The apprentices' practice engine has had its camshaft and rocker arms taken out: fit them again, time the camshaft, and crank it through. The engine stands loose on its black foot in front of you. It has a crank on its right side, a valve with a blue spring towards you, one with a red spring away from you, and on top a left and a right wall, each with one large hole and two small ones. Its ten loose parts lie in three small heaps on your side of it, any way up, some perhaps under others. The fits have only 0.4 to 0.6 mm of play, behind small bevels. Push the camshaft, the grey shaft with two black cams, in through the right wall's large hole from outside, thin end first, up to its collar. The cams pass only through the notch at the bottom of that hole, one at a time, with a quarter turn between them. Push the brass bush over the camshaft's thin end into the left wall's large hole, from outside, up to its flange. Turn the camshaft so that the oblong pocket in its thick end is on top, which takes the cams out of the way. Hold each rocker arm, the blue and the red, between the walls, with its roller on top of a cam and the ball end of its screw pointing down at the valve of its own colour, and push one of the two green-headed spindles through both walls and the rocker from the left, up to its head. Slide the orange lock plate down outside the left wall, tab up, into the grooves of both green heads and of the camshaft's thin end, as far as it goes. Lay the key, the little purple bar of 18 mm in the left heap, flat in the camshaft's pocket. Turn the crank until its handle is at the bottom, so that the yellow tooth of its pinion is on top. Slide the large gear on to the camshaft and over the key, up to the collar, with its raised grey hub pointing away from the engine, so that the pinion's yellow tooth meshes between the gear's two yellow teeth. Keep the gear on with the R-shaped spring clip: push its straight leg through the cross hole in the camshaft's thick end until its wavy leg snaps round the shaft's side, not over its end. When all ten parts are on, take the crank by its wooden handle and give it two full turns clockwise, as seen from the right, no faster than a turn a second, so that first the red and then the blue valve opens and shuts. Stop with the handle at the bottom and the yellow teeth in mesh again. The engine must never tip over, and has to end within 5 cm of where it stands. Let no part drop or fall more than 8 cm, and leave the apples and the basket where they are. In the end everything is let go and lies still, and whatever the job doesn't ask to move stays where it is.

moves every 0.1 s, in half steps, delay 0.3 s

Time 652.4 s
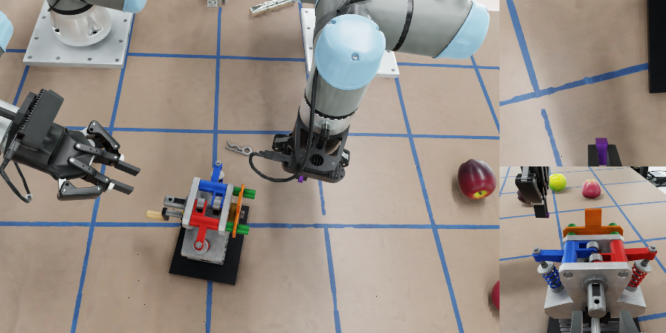C560 R464646326586549486484500401029 L533658338500600500401500515008

L246434432500298500492
L253460434500306500492
L263484438500312500492
L300514450500338500492
L339540461500364500492
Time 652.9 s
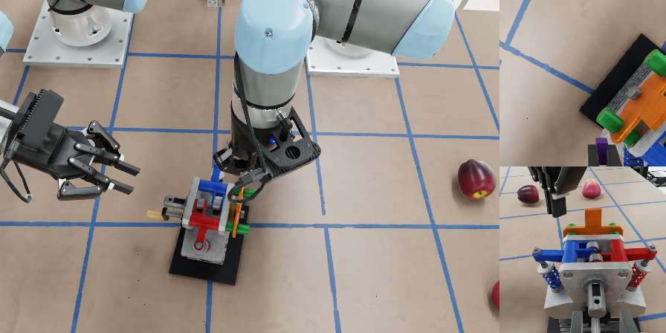C560 R464646326586549486484500401029 L508646331500600500417500445008

L382552473500398500492
L424556485500434500492
L458542491500462500492
L479528496500482500492
L492516497500492500492
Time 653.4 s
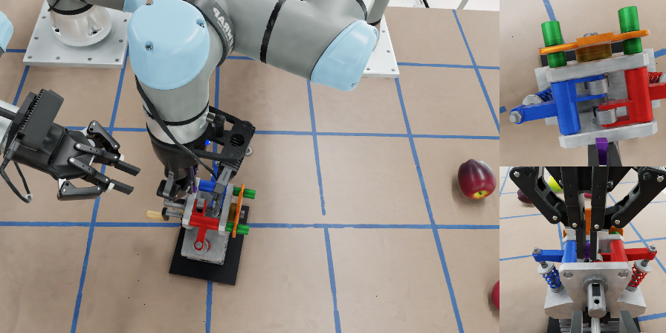C560 R464646326586549486484500401029 L484647324500600500472500404008

L496508499
hold
hold
hold
hold
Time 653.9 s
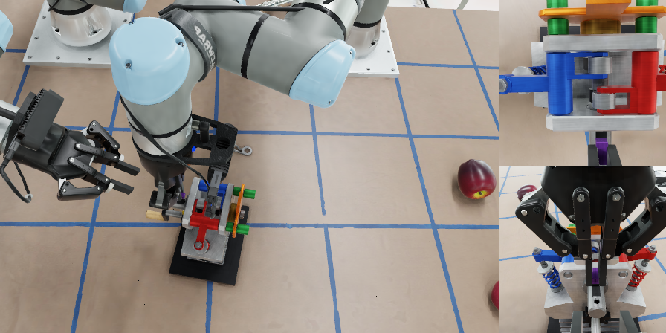C560 R464646326586549486484500401029 L480651323500600500483500401008

hold
L500504500
L499510499
L497512500
L497516500
L497514500
L500514500
L500510500
L500506500
L500504500
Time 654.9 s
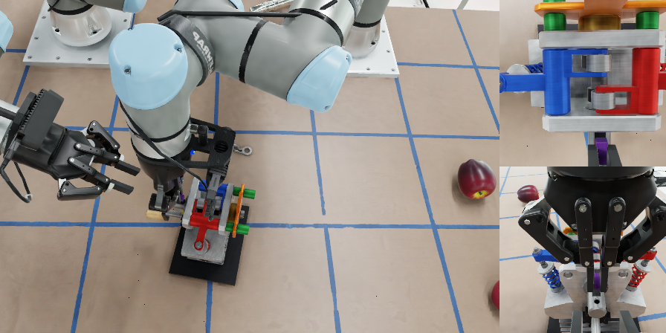C560 R464646326586549486484500401029 L479653323500600500483500401008

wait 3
L501502501
L501504501
L501504501
L500504500501500499492
L501504499
L501506499
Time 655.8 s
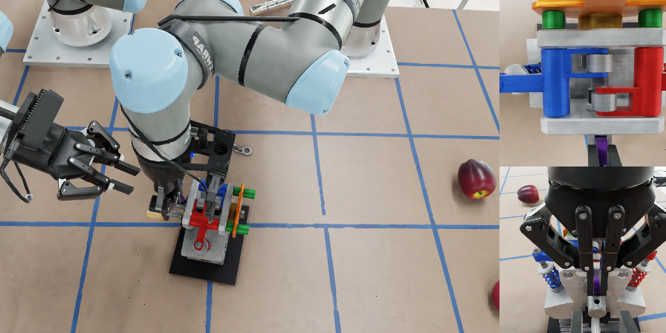C560 R464646326586549486484500401029 L479655323500600500483500401008

hold
L499504499
L499504499
L499504499
L500504500
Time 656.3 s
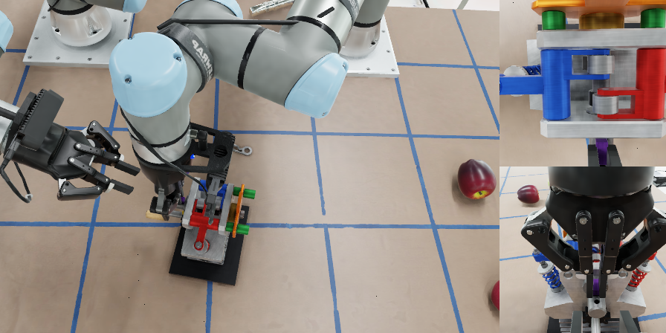C560 R464646326586549486484500401029 L479656323501600501483501401008

L500506500
L500504500
hold
hold
hold
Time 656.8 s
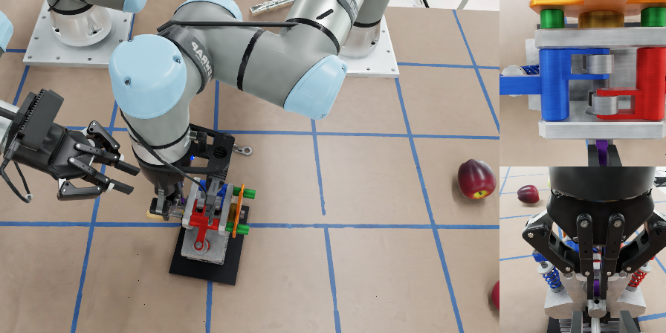C560 R464646326586549486484500401029 L479656323501600501483501401008

hold
R483490503 L500502500500500500514
R467480507500504500500 L500502500500500500508
R439456521497512497500 L500502500500500500508
R416436534494520497500 L500500500500500500508
R395414558493528493500 L500498500500500500506
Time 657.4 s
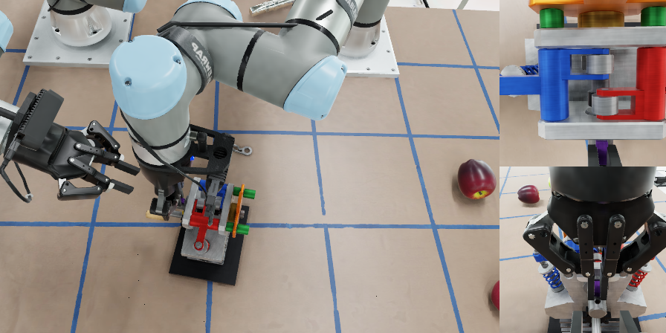C560 R464646327586549486484501401029 L479657323501600500483501401008

R380396575492534491500 L500492500
R373382590490538490500 L500482500
R370376602489542489500 L500470500
R369372609490544487500 L499460499
R370370613490544487500 L499452499
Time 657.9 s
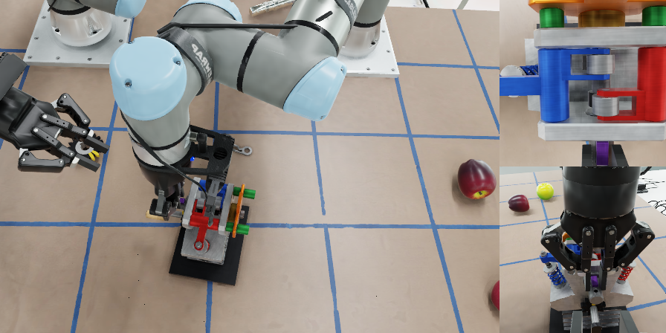C560 R450636333585547476473499404029 L479657323501600501483501401016

R371370615490544487500 L496440501500496500500
R371370615490544487500 L493428504500494500500
R374370615487544487500 L459446532500480500500
R374366612487544487500 L426468559499466501500
R383374606489542489500 L391506589499450501540
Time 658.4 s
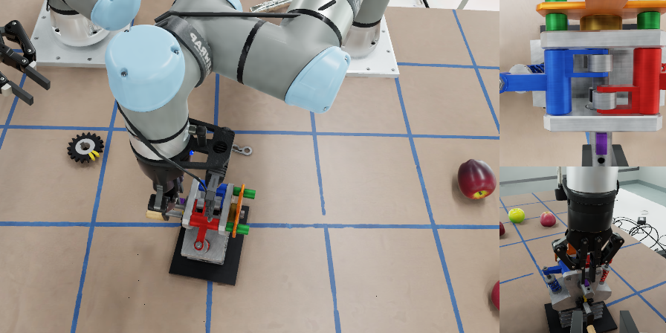C560 R430616349580540455453496412029 L479652323501600501484501401016

R393380599490540490500 L366538612499438501540
R410396585492534491500 L351566626499430501540
R423410573492528491500 L343582631497426500540
R440430556493522493500 L339596635497424500540
R454446542493516496500 L337600637497424500540
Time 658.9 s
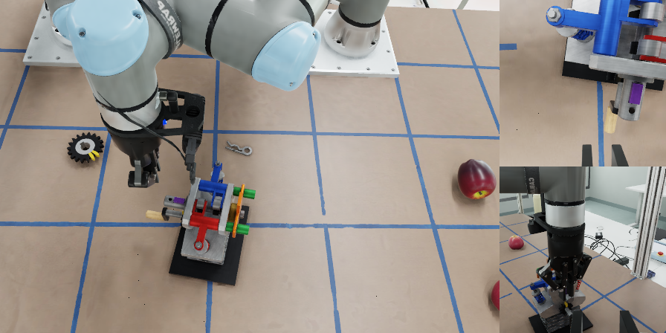C560 R411598365570532436434496425029 L468650333501600501503501400020

R471464528496510499500 L340604637499424501533
R483478517497506500500 L340608637499424501532
R491488508 L353610627499428501529
R496494504 L363612617499430501518
L390608594499440501505
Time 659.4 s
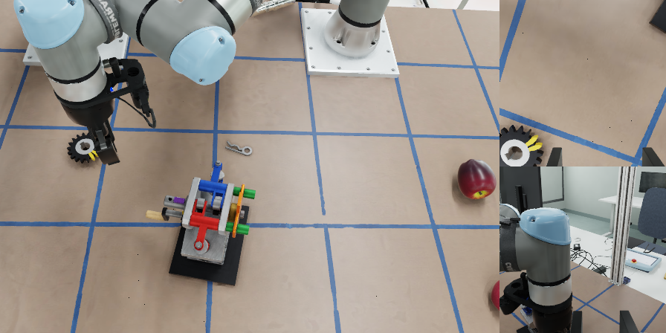C560 R402587373564528428426496433029 L443664353501600500541500409064

L413604571499448501500
L443588547499464501500
L466572528499478501500
L481548515500488500500
L493530507
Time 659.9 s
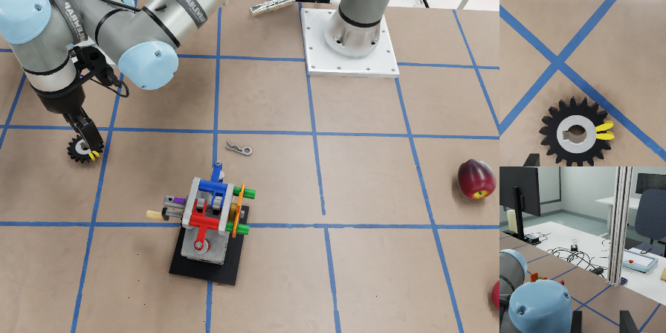C560 R401586374563527427425495434029 L425681369500600500570500428088

L497516503
L499508501
hold
hold
hold
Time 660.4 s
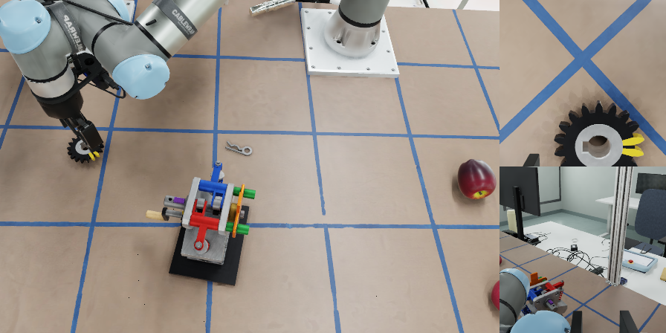C560 R401586374563527427425495434029 L421688372500600500575500433088

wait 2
L499510499
L499520499
L499534499
L499546499
L499548499
L501548499
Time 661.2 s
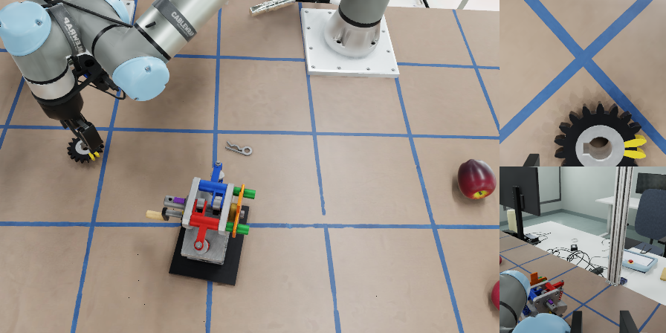C560 R401586374563528427425495434029 L421689372500600500575500434088

L501540499
L501532499
L501522499
L501514499
L501508499
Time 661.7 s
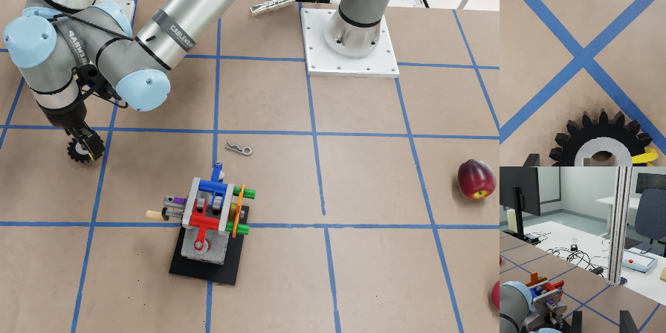C560 R401586374563528427425495434029 L421696371500600500575500434088

L501504499
L501502499500500500478
L501500499500500500478
L500498500500500500478
hold
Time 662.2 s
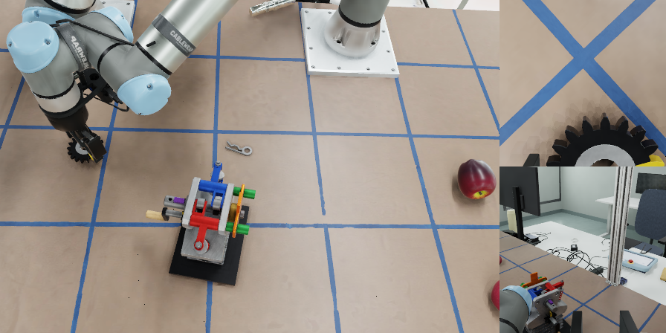C560 R401586374563528427425495434029 L421698371500600500575500434088

L500498500500500500485
L500498500500500500488
L500498500500500500488
R495504483500500500525 L500478500501502501488
R488508467500500500525 L500458500503502503490
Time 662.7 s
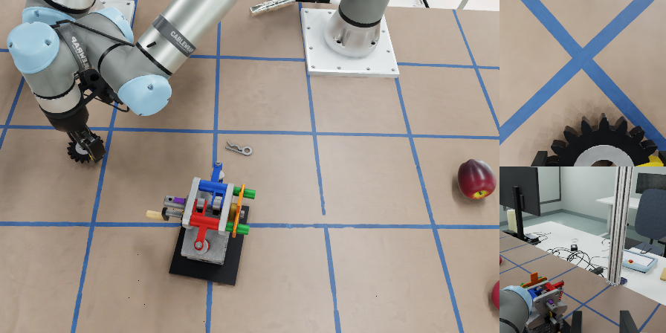C560 R401586374563527427425495434029 L421698371500600500575500434078

R505514439500500500525 L521422493514502514490
R524518415500500500525 L541390482524504527490
R569520405500500500513 L577368470536506540490
R610520404 L608354462546508550490
R635516415 L631348453552508556490
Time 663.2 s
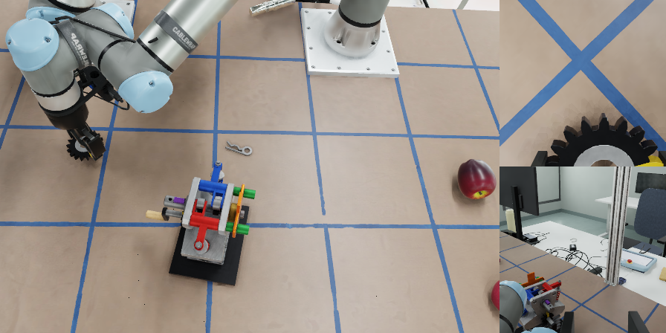C560 R400587370563528427425495434048 L422694371499600502574502433078

R648510431 L646344449556508560490
R621502455 L615380460543506547490
R611496467 L619380456545506549490
R602496476 L624378455545506549490
R588498481 L639368448550506554490
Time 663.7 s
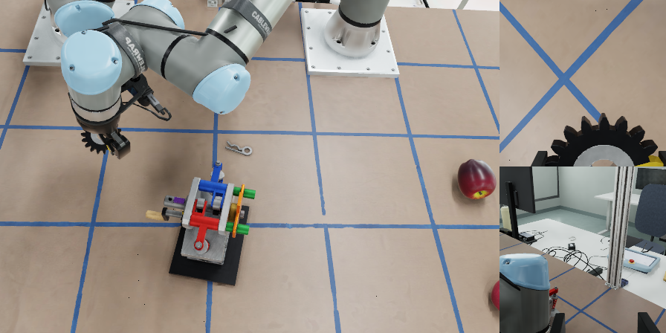C560 R414592357562529427425496434054 L438674365476593526567536435078

R575498485 L651356442554506559490
R554498492 L656350440556506563490
R535496496 L661346438556506563490
R518498499 L653354440553504560490
R510500499 L646362444552504556490
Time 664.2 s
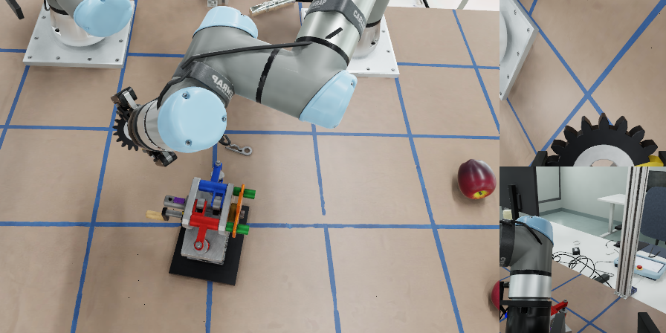C560 R428592353563528427425495434054 L458655359455574550551567446078

R504500499 L626380449545504549490
L609396457539504543490
L584420466529502533490
L564440474522502526490
L540462483515500516490
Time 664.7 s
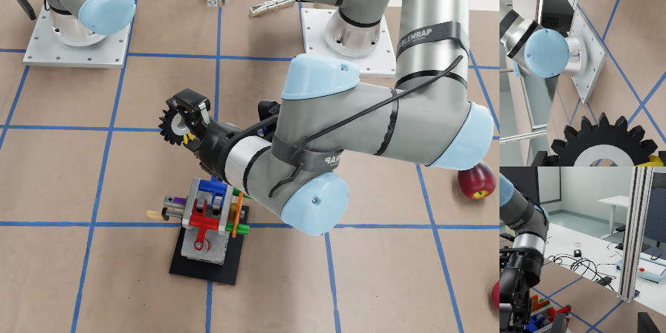C560 R431591352563528427425495434054 L481635350440541568526591468078

L524478490508500509490
L513488493504500504490
L506496497
L503498497
hold
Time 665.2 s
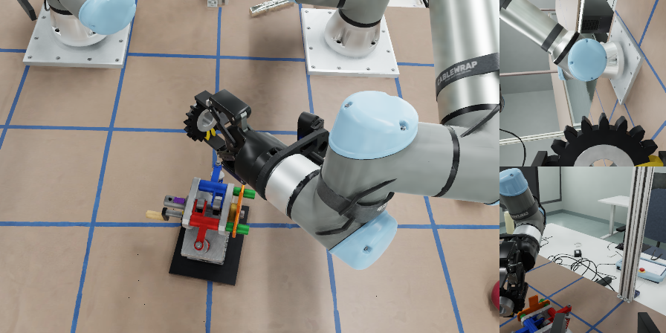C560 R432591352563528427425495434054 L490626347436525573514597478078

hold
hold
hold
R516510504
R534520506
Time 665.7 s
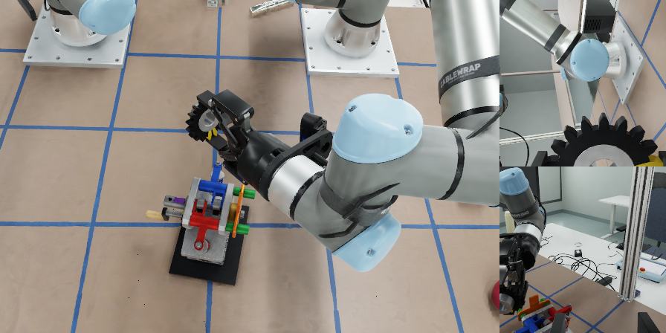C560 R432592352563528427425495434054 L490625346436525573513597479078

R569544514
R600564520
R627582524
R611570522
R631582528
R650592530
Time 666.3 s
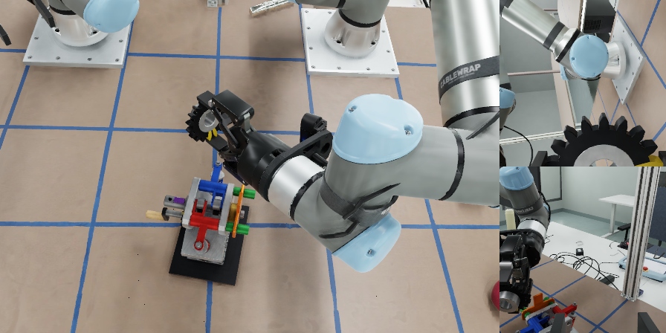C560 R438596353563528427425495434054 L490625346436525573513597479078

R668604532
R672606525
R672604519
R653588505
R634576492
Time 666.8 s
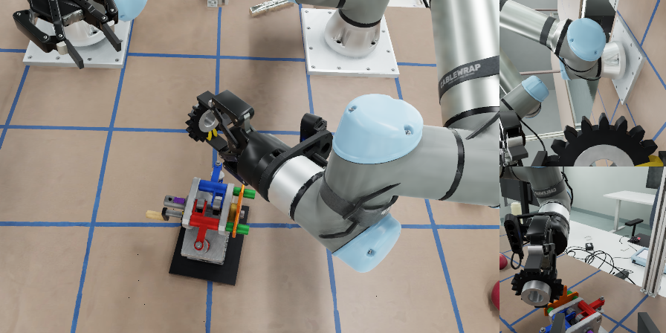C560 R458609356562529427425495434054 L490625346436525573513597479078

R602554481
R575538474
R550524479
R530514485
R517506492
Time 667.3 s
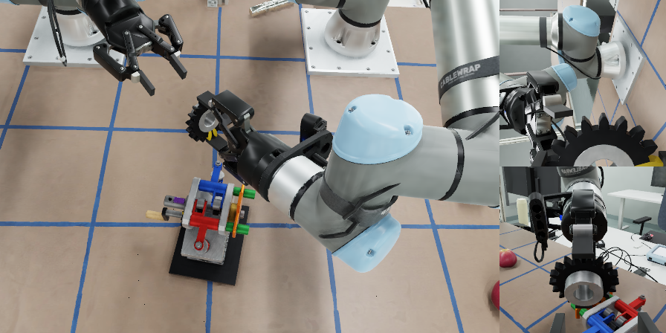C560 R479622356562528427425495434054 L490625346436525573513597479078

R509502497
R506502500
hold
hold
hold
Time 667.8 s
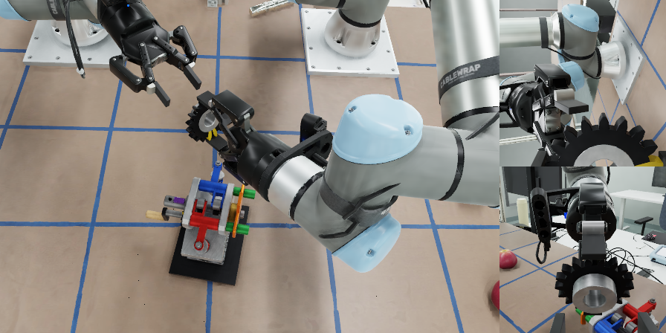C560 R484624353563528427425495434054 L490625346436525573513597479078

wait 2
R504502493
R511506489
R517508480
R521510476
R526510472
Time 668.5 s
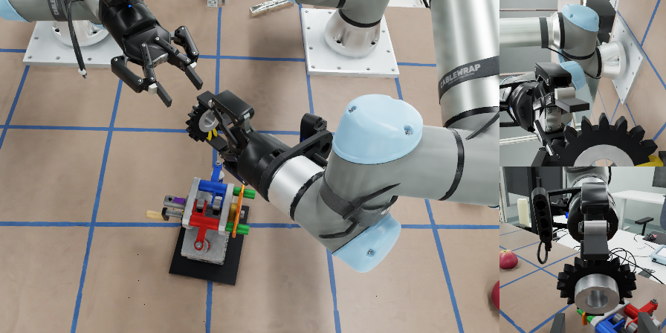C560 R484624353563528427425495434054 L490625346436525573513597479078

R527512471
R521508476
R514506483
R507504490
R503502494
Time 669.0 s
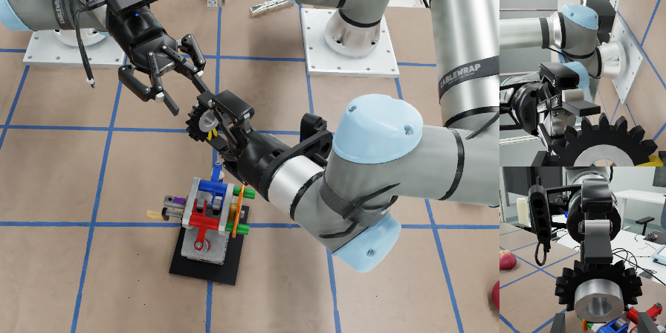C560 R488626350563528427425495434054 L490625346436525573513597479078

hold
hold
hold
hold
hold
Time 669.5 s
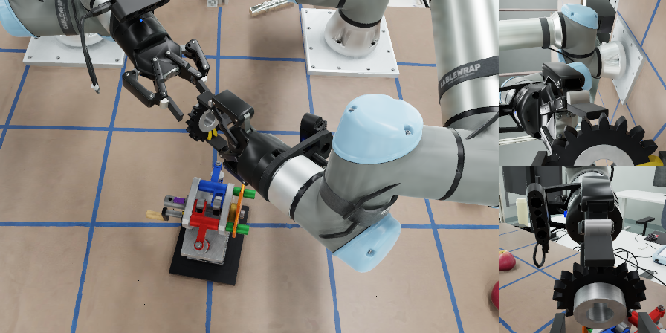C560 R489626348563528427425495434054 L490625346436525573513597479078

R503500497
R506500494
R510502490
R513504487
R514506486
R514506486
R511504489
R507504493
R504502496
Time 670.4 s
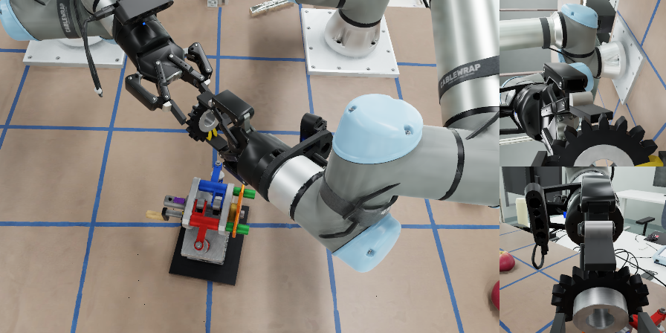C560 R490627347563528427425495434054 L490625346436525573513597479078

hold
R501500499499502499476
R500500500500502497476
R500500500500502497476
hold
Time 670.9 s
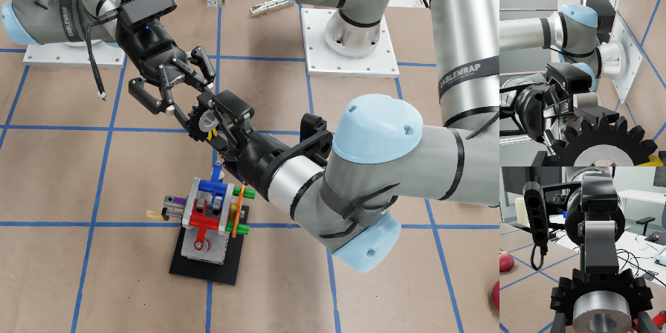C560 R491627345563528427425495434054 L490625346436525573513597479078

R500500500500500500488
R500500500500500500488
R500500500500500500488
L500500500500500500514
L500500500500500500510
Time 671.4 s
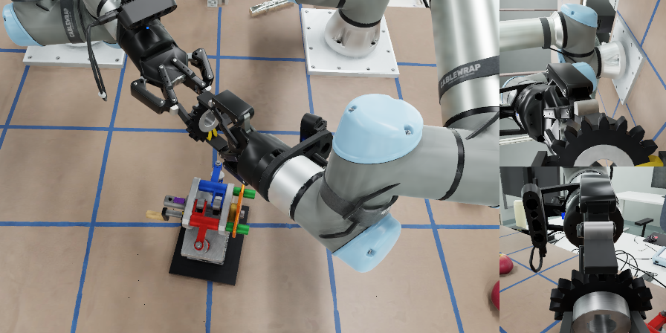C560 R491627345562527426424496435042 L490625346436525573513597479078

L500500500500500500510
L500500500500500500510
L501500499500500500510
L504498496
L513496487
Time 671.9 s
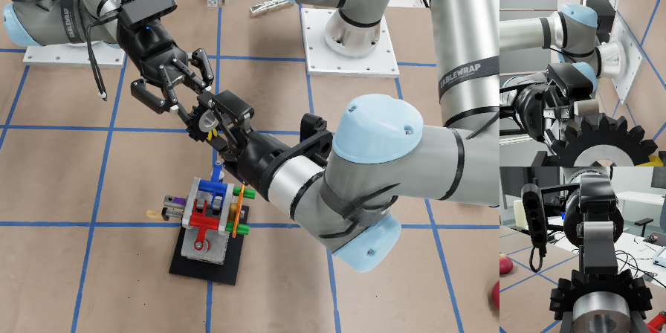C560 R491627345562527426424496435042 L490625346436525573513597479083

L521492476
L530492468
L533492462
L536490459
L537490458
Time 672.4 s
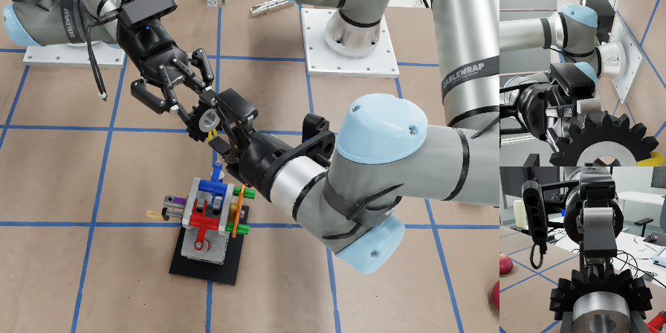C560 R491627345562527426424496435042 L491624345436525573513597478088

L530494468
L521496479
L513500487
L507502493
L504502496
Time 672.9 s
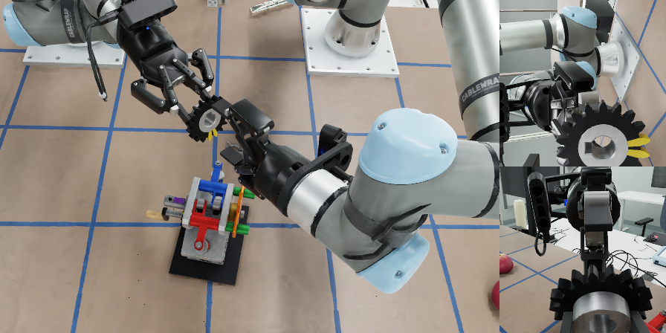C560 R491627345562527427425496435042 L496623339436525573513597478088

L503504497
hold
hold
hold
hold
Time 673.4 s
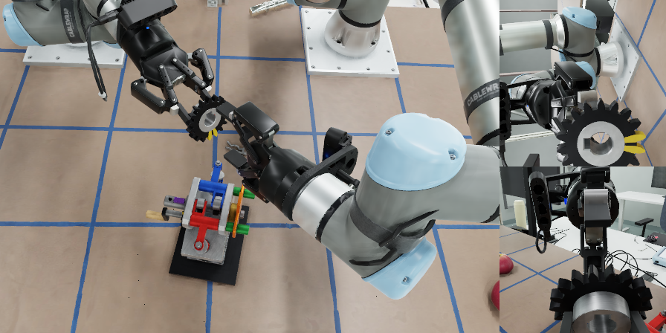C560 R492627345562527427425496435042 L497622338436525573513597478088

hold
hold
R482504498503492503490 L501502499487504510460
R463508497504486504490 L501504496474510520460
R431520489506472509490 L506510492449518536460
R403530483508462511490 L507512487429526550490
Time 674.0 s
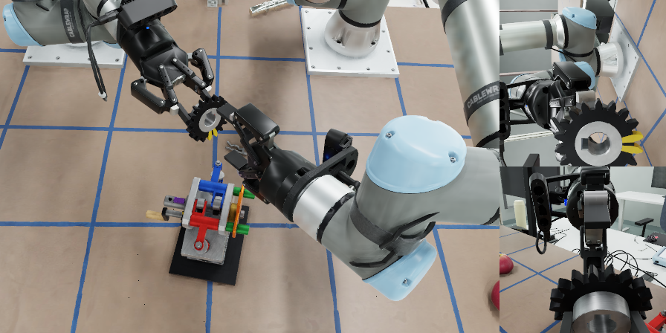C560 R491627345562527427425496434042 L497623338436525573513597478088

R377552469511450514490 L510516485409538564460
R365568459515442516490 L512518480394546575474
R386558463511452511490 L510514485414538558489
R397572449513448510490 L509516483410544563490
R427556460508460506490 L506510489434532545493
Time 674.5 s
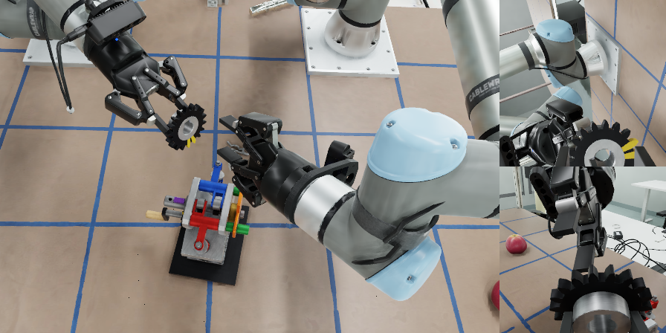C560 R481632343571534438436495423042 L498625336438532571491587452049

R430582445510454510490 L507512487424540551500
R446598439511450511490 L510514485413548557500
R454616430513446513490 L512518480399558565500
R484610438511450511490 L513520479390568571500
R509600449511454511490 L513522476383576572500
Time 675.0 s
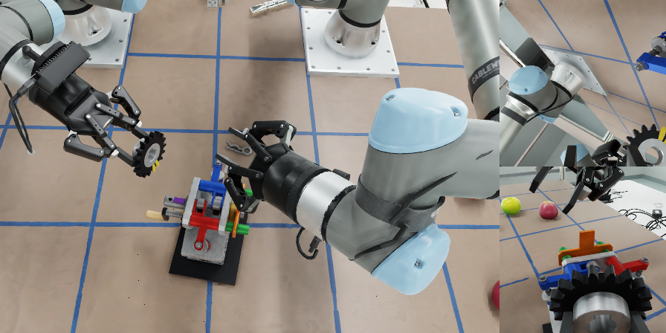C560 R466642336581543460457496410042 L500628334440544567456552427038

R529576466507468507490 L513522476382582571500
R538556479506478506490 L514522475380586569500
R533536488503488503490 L514522475382592565500
R523522495501494501490 L514522475383594564500
R514512497 L514522475383598558500
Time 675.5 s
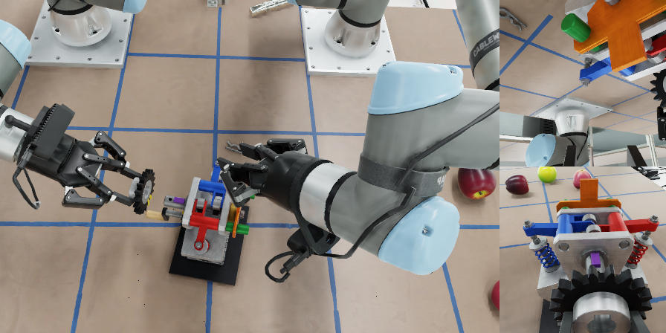C560 R464658327585549483480499402042 L502631330443559558423487437038

R507506499 L513522473385602554500
R506504500 L513522473385606551500
R503502500 L513522473386608547500
L514522475386612541500
L514522475388612537500
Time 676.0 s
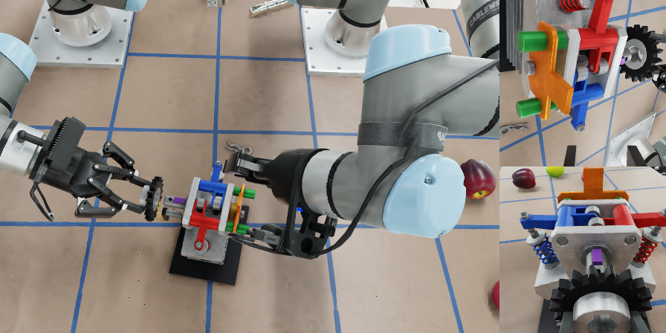C560 R467661326585550486484500401042 L504635326447573544420440502038

L514522475388616531500
L514522475389616527500
L513520476397612520500
L512518478405606514500
L510514482422588509500
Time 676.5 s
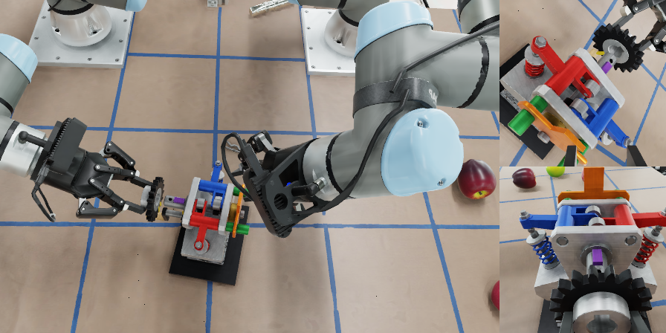C560 R467661326585550486484500401042 L507639322450583527457450575038

L507510485436572506500
L504506490456548504500
L501502496473530501500
L500500497484516501500
L500498500492508500500
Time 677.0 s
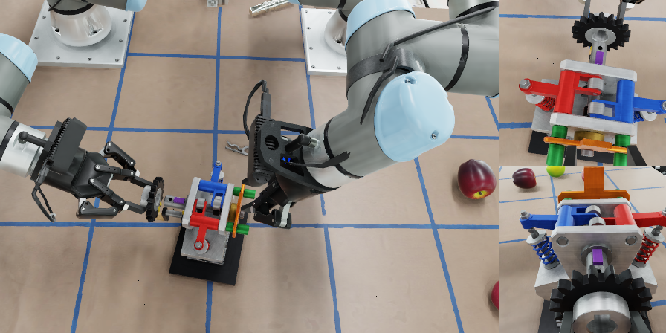C560 R467661326585550486484500401042 L509642319453588511506490599038

hold
hold
hold
hold
hold
